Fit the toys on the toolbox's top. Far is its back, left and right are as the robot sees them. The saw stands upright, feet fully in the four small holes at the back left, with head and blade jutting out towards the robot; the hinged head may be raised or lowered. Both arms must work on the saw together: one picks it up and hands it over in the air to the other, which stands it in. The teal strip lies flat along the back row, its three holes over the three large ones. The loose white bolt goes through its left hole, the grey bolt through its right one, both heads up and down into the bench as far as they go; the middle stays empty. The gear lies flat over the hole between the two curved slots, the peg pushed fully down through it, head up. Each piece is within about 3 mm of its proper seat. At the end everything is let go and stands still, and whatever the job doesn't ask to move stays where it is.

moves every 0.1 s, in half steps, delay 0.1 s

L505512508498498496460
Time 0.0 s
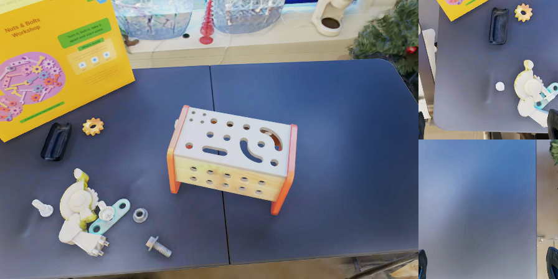C556 R615577336495586550599499513098 L396581310495589545599500511098

L510522519495496494460
L517542534491492489462
L524556546489488485481
L525556540489484485491
L527558538487482485500
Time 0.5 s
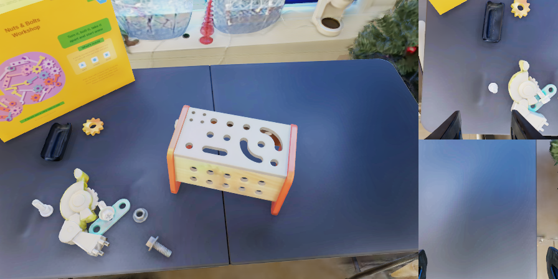C556 R615577336495586550599499513098 L399589315500592539599495513040

L531558537487480485500
L533564539487480485500
L537570533485478487500
L540570529485478489500
L540570527483476489500
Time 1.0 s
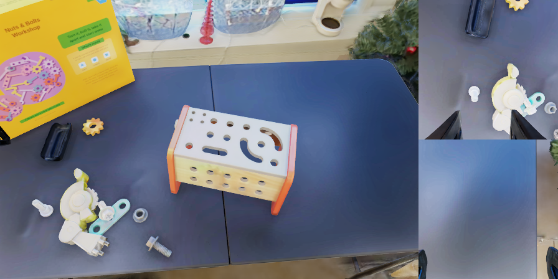C556 R615577336495586550599499513098 L406603322505595530596487523040

L538572523483476491500
L539574519483476493500
L537568513484478495500
L525548510490482497500
L522540506492484497500
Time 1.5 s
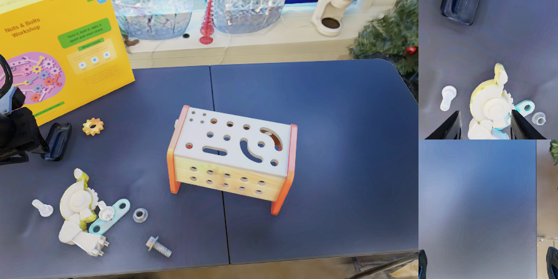C556 R615577336495586550599499513098 L415618326509598518592485536040

L520534506492486499500
L520536506492488499500
L518532505492488499500
L514526505494490500500
L512522505496492502500
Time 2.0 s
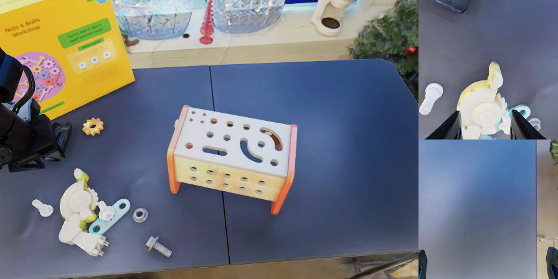C556 R615577336495586550599499513098 L419625326509599513589486543040

L508518505498494502500
L508516503498494502500
L508516503
L510520503498496502500
L508516503
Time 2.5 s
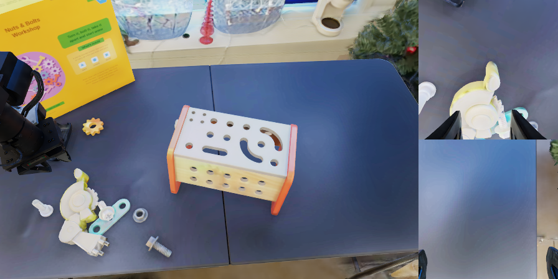C556 R615577336495586550599499513098 L420627326509599511588487546040

L504512504
L502506504
L500504504
L500504504
L500504504
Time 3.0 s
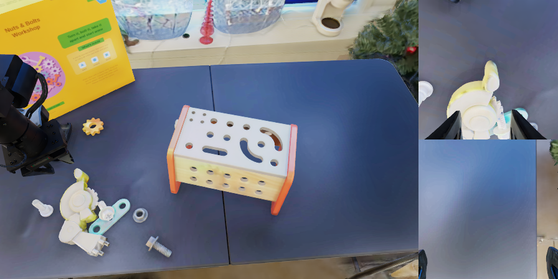C556 R615577336495586550599499513098 L421629326509599510587487547040

L500504504
L500504502
hold
hold
hold
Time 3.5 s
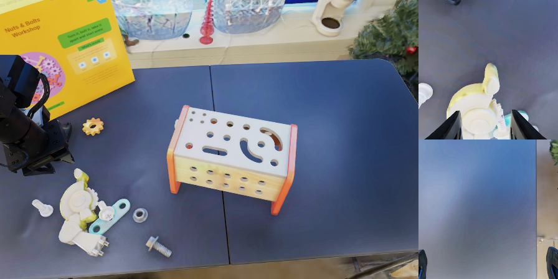C556 R615577336495586550599499513098 L421629327508599510587488547040

L504506502496500500500
L508514505494502500500
L511528509
L513534513498504500500
L509540511
L506546502
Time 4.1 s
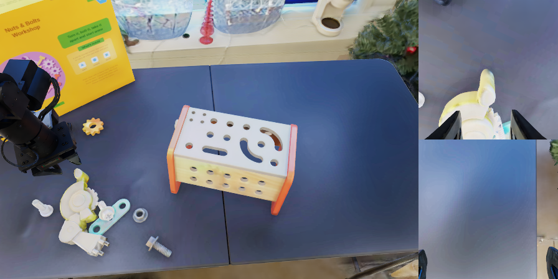C556 R615577336495586550599499513098 L423635329508599508588489546040

L502538498
L502530498
L502526500
L502524500
L502522498
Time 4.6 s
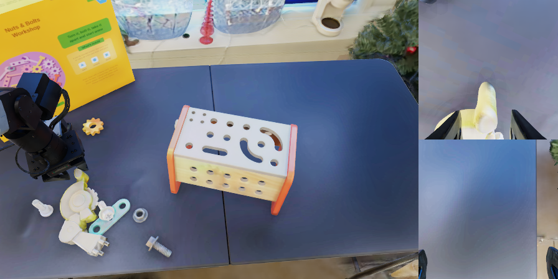C556 R615577336495586550599499513098 L423642329508599508588489546040

L502516498
L502514500
L502514500
L502516500
L500512498
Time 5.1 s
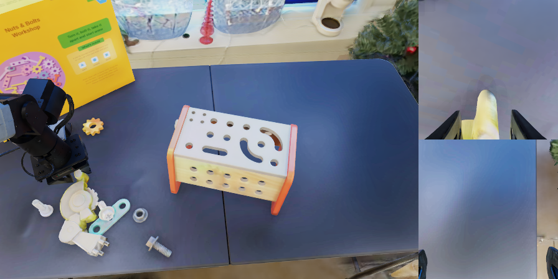C556 R615577336495586550599499513098 L424646329508599508588489546040

L500508498
hold
hold
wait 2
L496498502502498498500
L494494505504496496500
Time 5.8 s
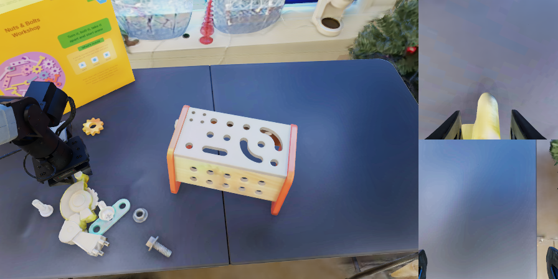C556 R615577336495586550599499513098 L424647329508599507588489546040

L491490507506494495500
L495484508509494493500
L496484506509496493500
L496480506507496493500
L498478506506498495500
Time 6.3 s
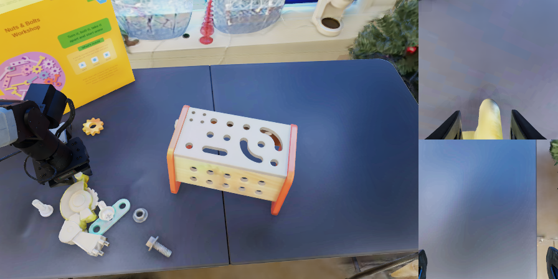C556 R615577336495586550599499513098 L423648329508599509588488547040

L498476506506498495500
L500476506506498495500
L500476506506498495500
L500478506506498495500
L500482504506498497500
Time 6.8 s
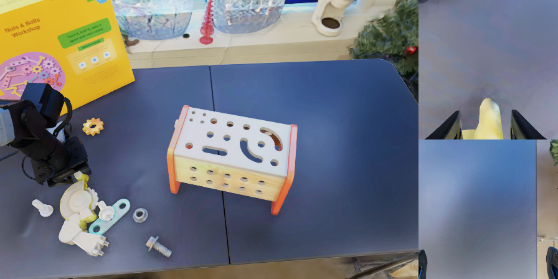C556 R615577336495586550599499513098 L423647330510599510587486548040

L500490502
hold
hold
hold
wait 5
R491500509502496502500 L500500502500500500468
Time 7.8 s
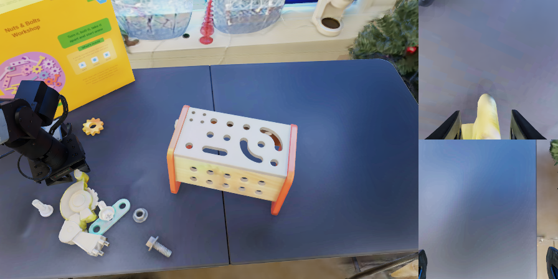C556 R615577336495586550599499513098 L423645330511599512586484548040

R481500516502492504500 L500500502500500500468
R461502537505484510460 L500500502500502500486
R439498555509476515460 L500500502500502500491
R425496560510472519472 L500488502500500500491
R417496557510470521489 L500476502500500500491
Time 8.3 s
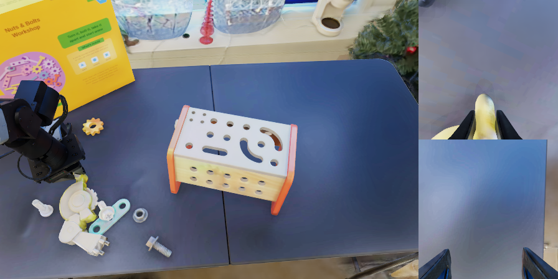C556 R610579342488585551598502519056 L423645330511599512586484548017

R432490541510476519495 L502474504
R431488536510476519500 L501448512
R424486540510472521500 L502422518508502501490
R433488535508476519500 L502424522510502501490
R427488534508474519500 L512424527516506499490
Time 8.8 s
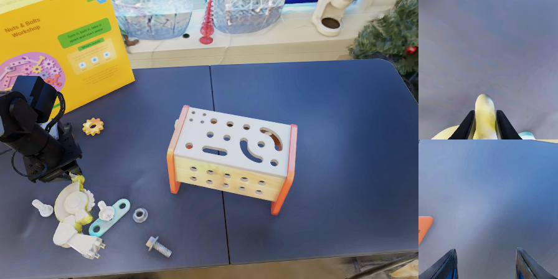C556 R598580351472581551593511534048 L423641328511599509586486549017

R419480535512472521500 L520426524516512497490
R427478528512474519500 L520438520514512497490
R423480528510474519500 L534434525522520496490
R417476529512472521500 L548434524529528494490
R428476522510474519500 L547442520525528494490
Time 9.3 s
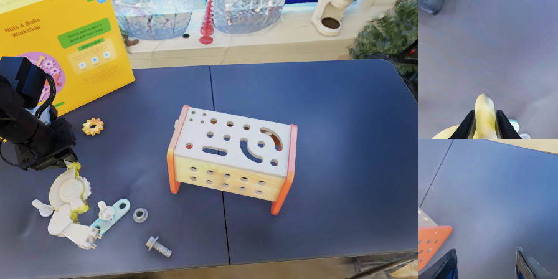C556 R585582357458577548586518547048 L425631331512598516588482544017

R424476520510474519500 L550436522529530492490
R414472521512470521500 L554436521531534493490
R424470518512474519500 L549444518527530494490
R423474514510472521500 L553438512527534494490
R415472513512470521500 L557434511531536495490
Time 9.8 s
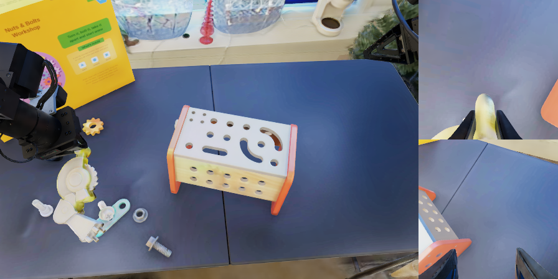C556 R572584362444571543577525559048 L432621333520594529592472526017

R427472508510474519500 L551442510527530494490
R421476506510472519500 L554432504529532494490
R415472505512470521500 L558430503530536497490
R428474502510472519500 L552440502526532496490
R422478498506470521500 L554434498528532496490
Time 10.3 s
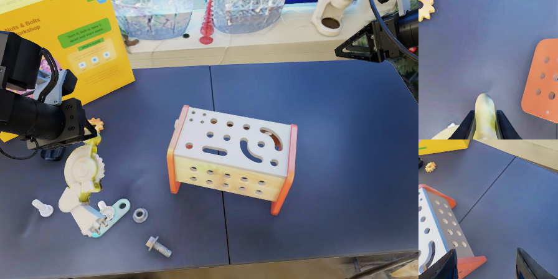C556 R557585364430563534563531572048 L442610334529586541594467503017

R416474497510470523500 L558426499530534497490
R428470496510474519500 L552436498526530496490
R425476488506472519500 L554428496528532496490
R421476489508468521500 L559418495533536495490
R431474490508472519500 L552426496530532497490
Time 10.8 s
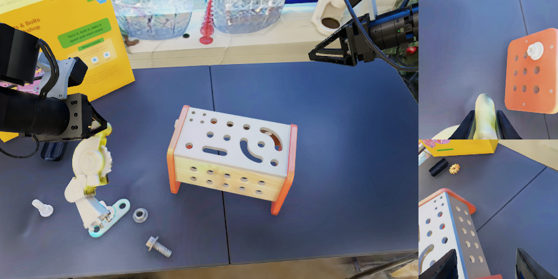C556 R546586364422557525550534579048 L448603333537580547593466485017

R427478484506470521500 L555414493535534495490
R421476481508468523500 L559410491537536495490
R433474482508472521500 L553420492533530495490
R428480474506470521500 L555416489535532495490
R422478473508468523500 L560412483537536495490
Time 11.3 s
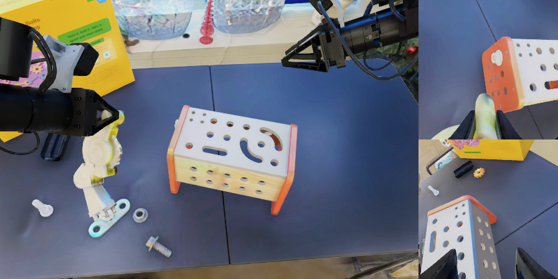C556 R533588361414549513534537587048 L457592332547571552588468464017

R438480475504472518500 L551426486530530497490
R434486468502470518500 L554420482535532495490
R428482468506468521500 L558414481539536493490
R415482457506462525500 L567408471543542494490
R412488447504458524500 L567408467545544494490
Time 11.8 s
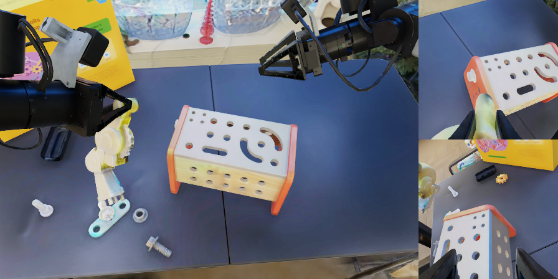C556 R520590357409541499516538591048 L465582329559559555579474444017

R418490445504458524500 L567412465545544494490
R424488444504458526500 L567416465545544494490
R429488440504458526500 L565426465545544496490
R433490436502458524500 L563432465545544496490
R454484452502468520500 L546450472534532497490
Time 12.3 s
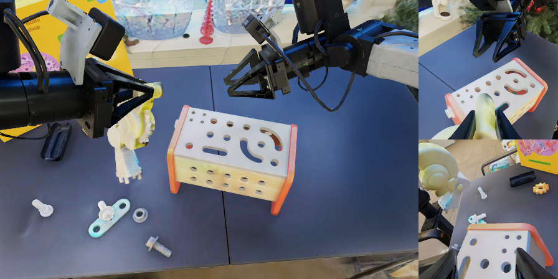C556 R503595346407528475487539591048 L478569325575541552560490421017

R459482456502470520500 L547458470532532499490
R463482459504472518500 L547464470532532499490
R469484463503476516500 L540474473528530498490
R474484470503480514500 L540484475528530498490
R482482478503486512500 L540494475526530500490
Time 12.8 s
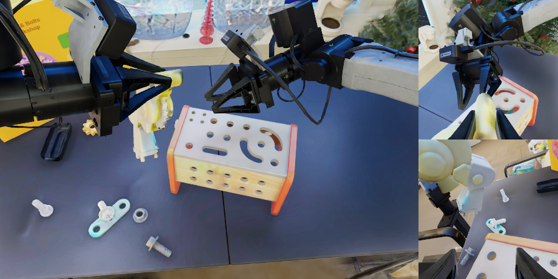C556 R497596339410522464474538589048 L484562322583530547548503412017

R487484485503488510500 L540496475524528500490
R489486487501490508500 L534500479518522501490
R491490487500490506500 L532506483516520503490
R491488489501492506500 L531508485516520501490
R491488491501492506500 L531508487516520501490
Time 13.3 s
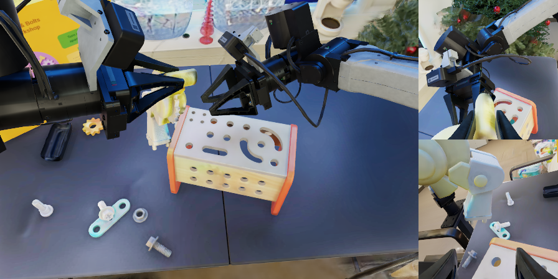C556 R496595338410520461470536588048 L488559319589522541538515409017

R491486491502494504500 L533514487514520503490
R491486491502494504500 L531516489514520503490
R493486493502494504500 L529518490512518503490
R496488496 L525520494508514503490
R500494500 L520518496504510504490
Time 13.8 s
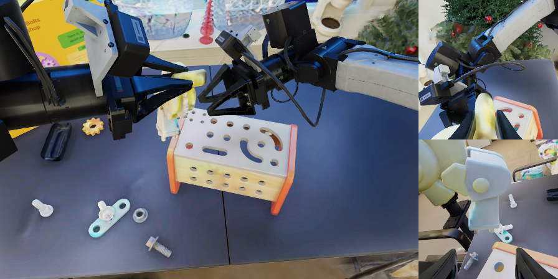C556 R495594337411519459467536587048 L491559318592518536531523408017

L518518496502508504490
L516516495500508504490
L516516497500508504490
L516516497500506504490
L512512497
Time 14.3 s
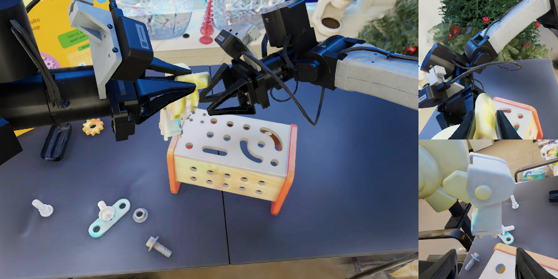C556 R495593337411518458466535587048 L492560318592518534529524407017

L506504497
L502502500
hold
hold
hold
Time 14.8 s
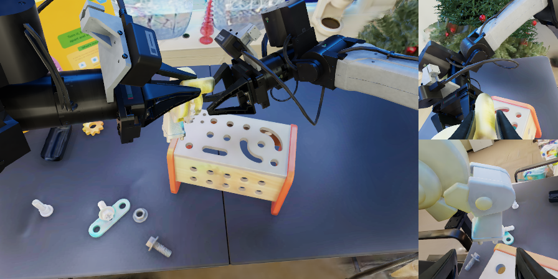C556 R495593337411518458466535587048 L493561317593519532527525407017

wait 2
R492504495500500502500
R487508491500498502500
R472516480498494502500
R462526469494492501500
R466524471494494500500
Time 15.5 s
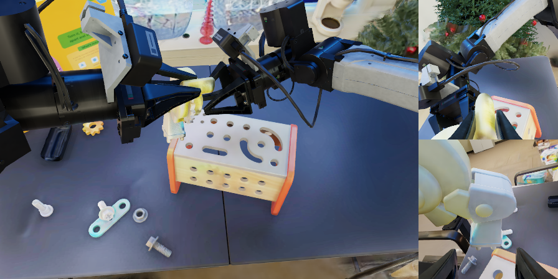C556 R492593336411517457464531588048 L493561317593519532527525407017

R472520472490496495500
R476520478490498495500
R475520482492500495500
R477520484492502495500
R481518488494502496500
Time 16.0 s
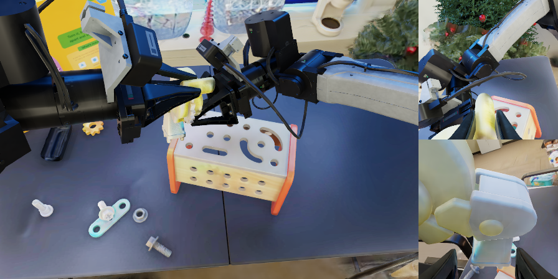C556 R487595332413514453459531586048 L493561317593519532527525407017

R483518491495504494500
R483522491495504494500
R479518490496504496500
R479516490496504496500
R485516493496504496500
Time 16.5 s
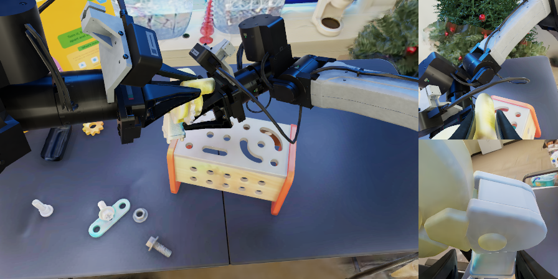C556 R484595330413514453459532585048 L493561317593520532527524407017

R488514495496504496500
R492512497498504496500
R492512499498504496500
R492512499
R492512499
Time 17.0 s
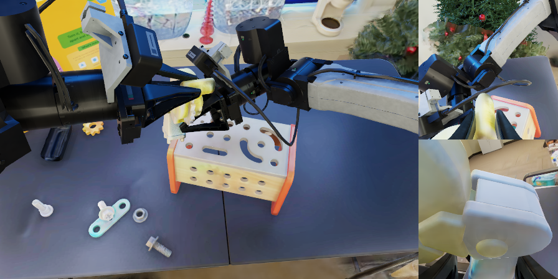C556 R483596330413514453459533585048 L493561317593520532527524407017

R494508500
R498506500
R500506500
R500506500
R502504498
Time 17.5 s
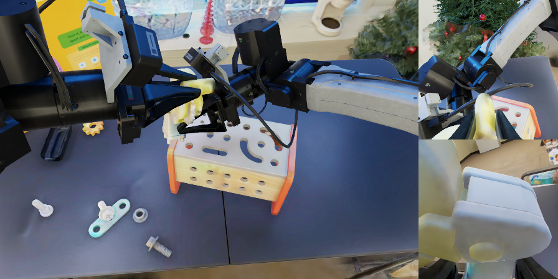C556 R482597330412515454461533586048 L493561317593520532527524407017

R502504498
R502504498
hold
hold
hold
hold
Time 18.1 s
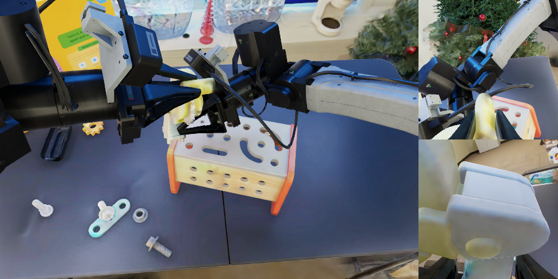C556 R482598329412516454462534586048 L493561317593520532527524407017

hold
hold
R500498500500500500477
R500498498500500500477
R500498498500500500489
R500498498500500500490
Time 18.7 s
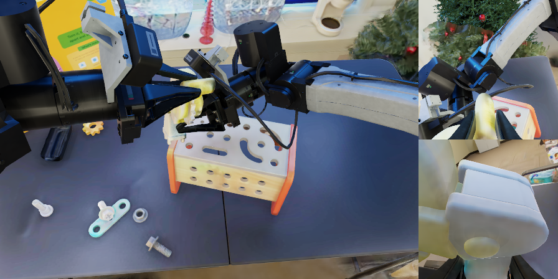C556 R482598330412516455462534586036 L493561317593519532527524407017

R500498498500500500490
hold
L500498500500500498523
L500498500500500498523
L500500498500500500516
R500494500 L500504498
R500492500 L500504498
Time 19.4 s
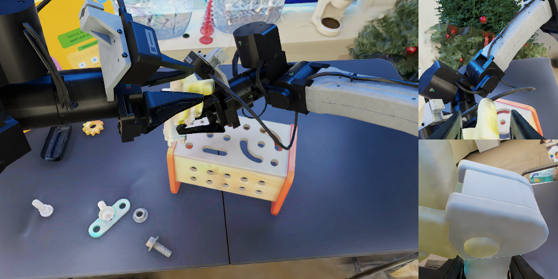C556 R482598329412516454462535586036 L494560317593518532527525407039

R500494500 L500504498
R500494502 L486502497
R500494502 L474500496
R500494502 L453500488498500500500
R500494502 L433496482
R499494508502506498490 L431524488494498498520
R499494512502512496490 L440558499488498497520
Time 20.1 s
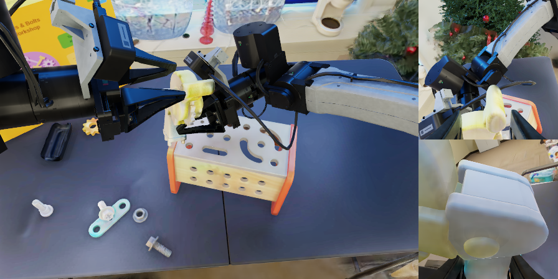C556 R482598329412516455462535586036 L486559317592518534530524408044

R499492512502512496490 L463566505486500499510
R504490518503518492490 L477574516480496498500
R510488525503522490490 L482576525480494496500
R513484531503528488490 L481592537476490496500
R515476533507532489490 L482606545470488498500
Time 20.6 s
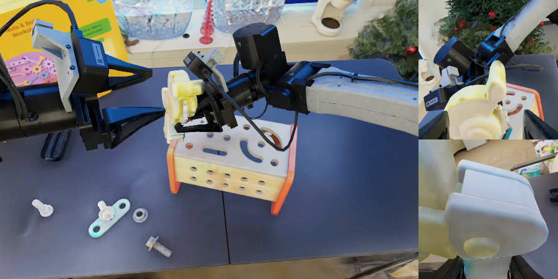C556 R482601332410522463472536589036 L480567320591517537534520408059

R519474534507532489490 L484612547468486499500
R521476536507534487490 L484610549468484499500
R518480528505526490490 L485582533476486500500
R520482530507526491490 L483584535476484500500
R524486530505528488490 L481588539476482500500
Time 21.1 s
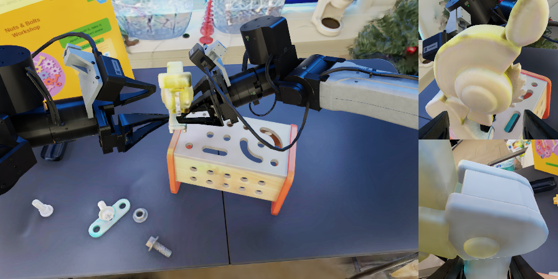C556 R483600337407530479491535593036 L479582328589520541540508409059

R527484532505530486490 L478608546470478500500
R522478526507524493490 L481594535474482502500
R524478526507524493490 L477590530474480502500
R528484526505524492490 L478582528478480502500
R528486526503522490490 L476588528476480502500
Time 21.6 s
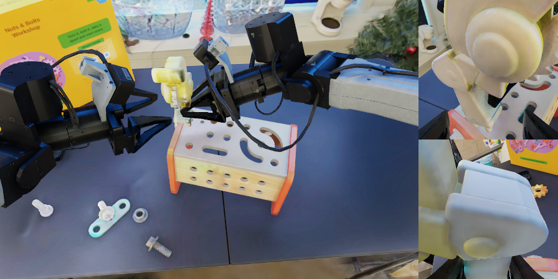C556 R486601342408538493507533594036 L477593335586523546548499412059

R526484524503520492490 L476588524476482502500
R521480518504516496490 L479570516480486502500
R520480520502514498490 L479562510482488502500
R521484518498512498490 L479556508486488501500
R521488518498510498490 L479558508486488501500
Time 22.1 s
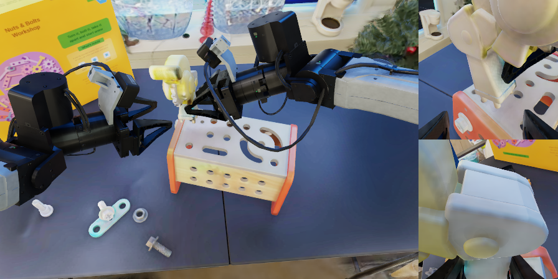C556 R488602344410543501517532593036 L476601339582527550554492416059

R520488520498510498490 L479560506484490503500
R520490520498510498490 L479556506484490503500
R519488518498508500490 L482550504488490503500
R517490517496508500490 L484544501490492503500
R514494519494506500490 L484542499490494503500
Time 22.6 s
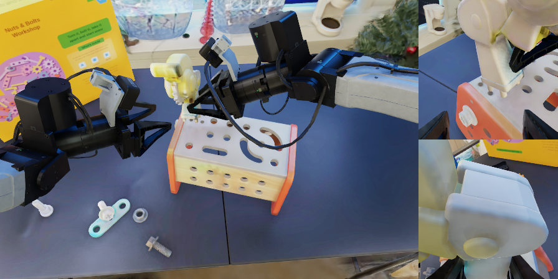C556 R489603346411545504521534592036 L475605340581529552556489418059

R513496517494506500490 L484540499490494503500
R511492517 L486538499490494503500
R507490515 L486538499490494503500
R507490515 L486538497490496503500
R507490515 L488532499492496501500
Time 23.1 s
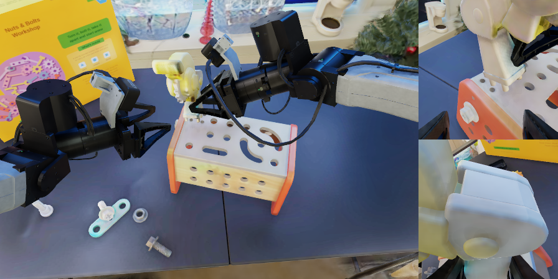C556 R490604346411546504523536590036 L474607340580530552557488419059

R507490515 L492518499
R505488512 L496506500
R501490508
R498492502
R498496500
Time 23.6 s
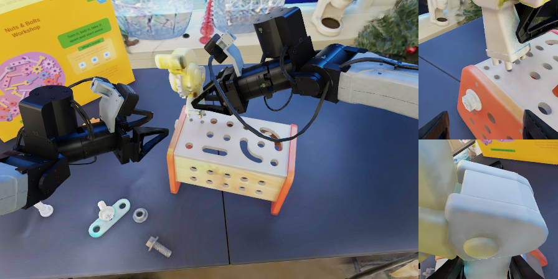C556 R491603348411546505524536590036 L473610340579532552559485420059

hold
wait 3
R502506500502498500490
R504510504504498500490
R505514506508498501490
R507518509510498499490
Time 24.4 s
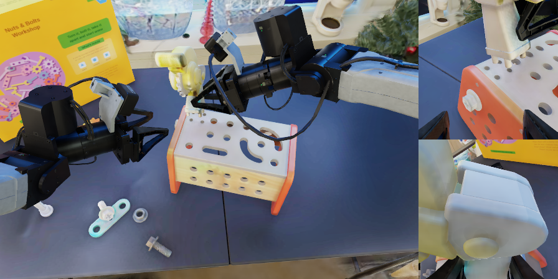C556 R491602349411545506524536590036 L473610340579532552559485420059

R509526507510498497490
R510528503506498497490
R508530501504498496490
R508532499
R506530499
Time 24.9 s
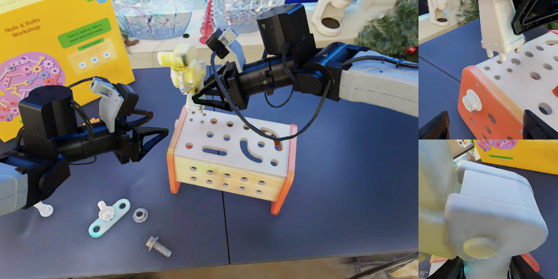C556 R491602350410544507523532592036 L473610340579532552559485420059

R506530497
R506530497
R506524499
R504512500
R502504500
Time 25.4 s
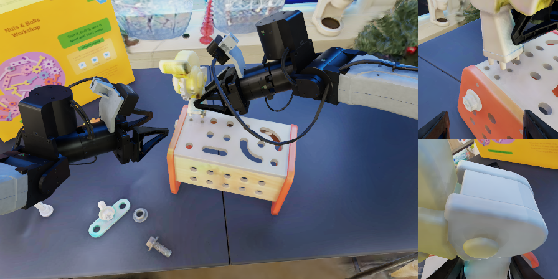C556 R492605350411545507523531592036 L473610340579532552559485420059

hold
hold
hold
hold
R498504498
R496506496
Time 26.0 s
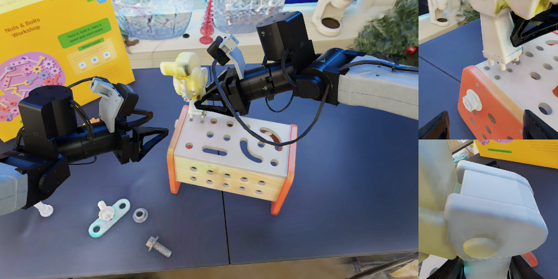C556 R492605350411546507523531592036 L473610340579532552559485420059

R496512496
R496514496502500498490
R496512496
R496510498
R496506500
